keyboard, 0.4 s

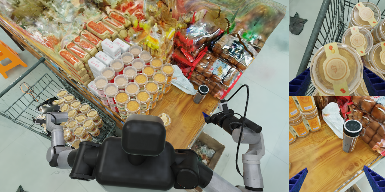R 405 961 409, -26 59 76, 95 1 32, 103. L -699 1274 397, -57 82 2, 5 1 100, 87. Camera 1200, 0 89 46, 100 0 0

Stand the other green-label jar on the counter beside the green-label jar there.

L> d12 r91 w1 e15 x41
